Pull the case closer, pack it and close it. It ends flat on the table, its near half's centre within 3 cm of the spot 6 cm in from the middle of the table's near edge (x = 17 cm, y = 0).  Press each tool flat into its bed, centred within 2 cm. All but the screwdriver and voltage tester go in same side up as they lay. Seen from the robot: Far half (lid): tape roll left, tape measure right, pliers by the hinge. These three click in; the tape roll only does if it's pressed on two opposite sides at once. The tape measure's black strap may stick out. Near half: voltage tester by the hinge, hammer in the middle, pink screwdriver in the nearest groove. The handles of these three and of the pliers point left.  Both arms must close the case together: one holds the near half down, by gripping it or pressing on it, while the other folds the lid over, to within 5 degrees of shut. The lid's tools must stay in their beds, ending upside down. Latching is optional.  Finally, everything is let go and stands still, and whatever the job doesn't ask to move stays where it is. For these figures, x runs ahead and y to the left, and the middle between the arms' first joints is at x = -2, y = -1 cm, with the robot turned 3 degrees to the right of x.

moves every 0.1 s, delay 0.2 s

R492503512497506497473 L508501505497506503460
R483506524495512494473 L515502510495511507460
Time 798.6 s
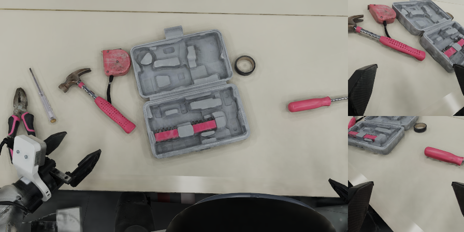C574 R573659278438541567576512563076e576631209 L458662286554540574584468456074e446633213

R481505522495510494485 L515503510494511507472
R480506524494511494500 L516505509494511508490
R478507528493514493500 L518505510493513509500
R480506523493511494500 L516504508494512508500
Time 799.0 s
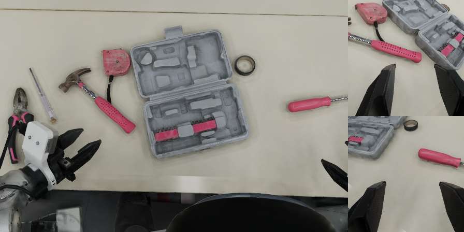C574 R569661285450549571584510553055e576633211 L463662289559547566580471448039e443633217

R480508521492512495500 L516506508494512508500
R478509525491514494500 L517506510494513509500
R480507520492511495500 L514505509495511509500
R479510518490511495500 L514507508494510510500
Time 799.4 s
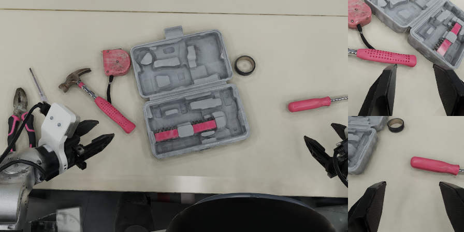C574 R562663298468558575594507535055e574638220 L471662294564557551572477435038e439632228

R479511522489513495500 L516507510494512511500
R480508519491510496500 L513505509495510510500
R482511517490511495500 L512508507494510510500
R481512522489513495500 L514507510495512512500
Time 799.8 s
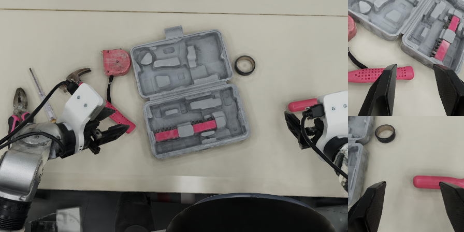C574 R556665306482567572598506519055e566644235 L477664297564567539565481426038e438631239

R482508520491510496500 L511505510496510511500
R485510519490511494500 L512507508495510511500
R482509523489514495500 L514507511496511512500
R482506521492511496500 L511505511497510511500
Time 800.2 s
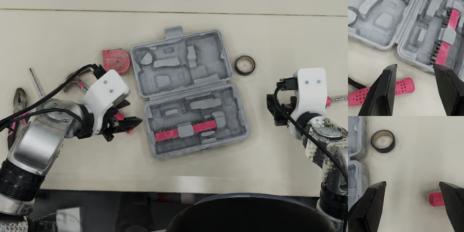C574 R552668313494574567600504505055e556645247 L482665300560574529557485419038e440629249

R486507521491512495500 L512507509497510512500
R484505525491513496500e472481529 L514506512498511512500
R481502524493510498500e477481526 L512503512499509511500
R484503520494509498500 L510505511498509511500
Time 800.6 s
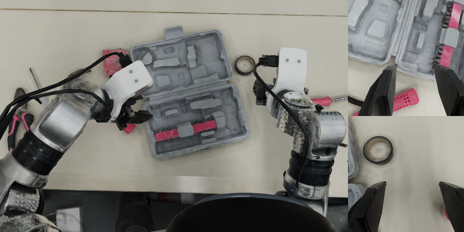C574 R545671322507582556599501486055e544641258 L490666305553583518545491411038e445626261

R482501519495508499500 L511504512499509511500
R482498520496507499500 L511502514500509511500
R490498514498504498500 L505502510501506508500
R493496510500502498500 L505500510501505507500
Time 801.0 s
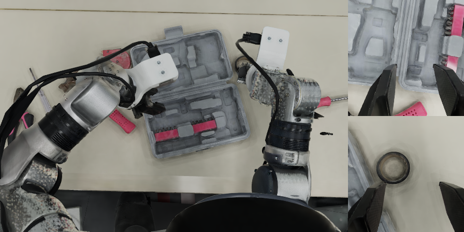C574 R541673327512587548597500476055e539636264 L494668307545588512536494407038e450624268

R493493509 L506499510502504506500
R492490510503499498500 L507497512503504506500
R492490510503499498500 L505497511502504505500
R492489510503499498500 L505496511502504505500
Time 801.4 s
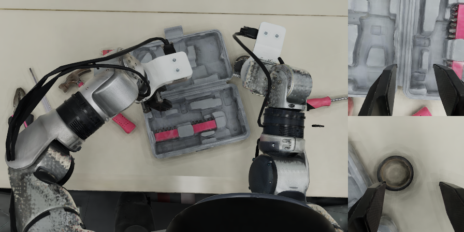C574 R540676327514588545596499472055e538633267 L497669308539591509531496405038e454622272

R493489510503499499500 L505496511502504505500
R493489510503499499500 L505496511503504505500
R493489509503498498500 L503496509503502503500
R494489509504498498500 L501495507503501502500
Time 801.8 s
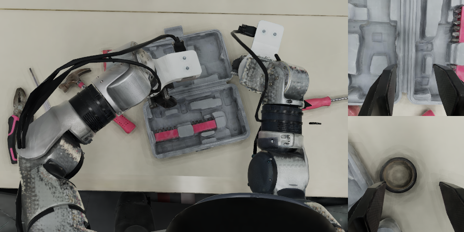C574 R539676328514589544595500470055e537632268 L499670310535593507525498403038e457621274

R495488509504498498500 L501494507
R495488509504498498500 L501494507
R495488508504497498500 L501493507
R495488508504497498500 L501493507
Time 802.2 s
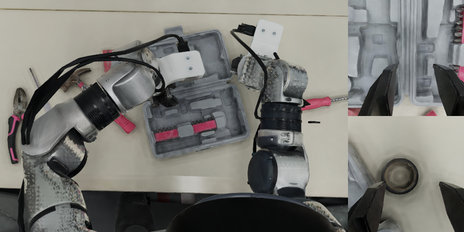C574 R539676328514589543595499470055e537631268 L499670310534594507525498403038e459621275

R496490506503498498500 L501495505
R497493504 L500497503
R499497502 L500498502
hold
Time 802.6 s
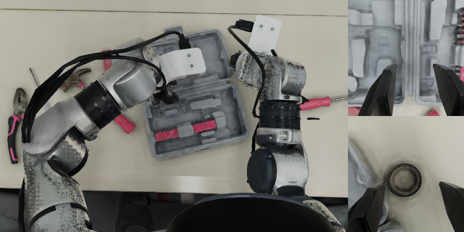C574 R538673330515587546596499471055e537631269 L499669312533594509524500403038e459620275

hold
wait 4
L499508501
L499516501
L499520500
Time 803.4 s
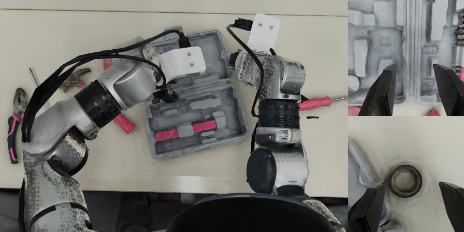C574 R538673330516587546596498471055e536630269 L499670312534594509525501403038e459621275

L499520500
L499516500
L499514499
L498509498500500500471
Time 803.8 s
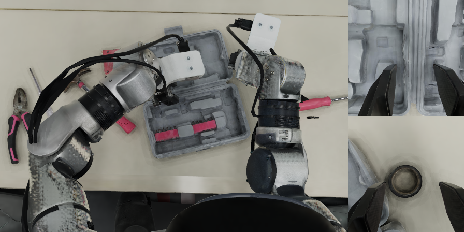C574 R538673330516587546596498471055e536630269 L499675313534594509525501403038e460623275

L499506498499501500471
L499503498499501500485
L499502498499500501494
L502502489500505501493
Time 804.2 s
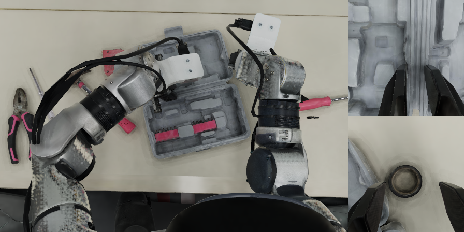C574 R538673330516587546596498471055e536630269 L499676313534593509525500403017e460624274

L505502479500510501493
L508502473500514500490
L508502471499514500490
L508502472499514500504
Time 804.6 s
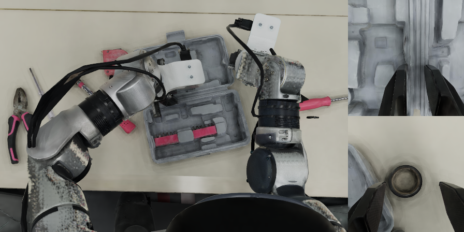C574 R538673330516587546596498471055e536630269 L500676308534594507516502401017e459624273

L508502473499513500500
L506502478499510500490
L504502483499508500490
L503502486499506500504
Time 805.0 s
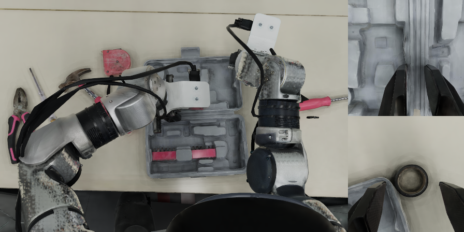C574 R538673330516587546596498471055e536630269 L502676300535594502502502400017e456625271

L503502487499506500500
L502502490499504500490
L500502493
L499502496499501500519
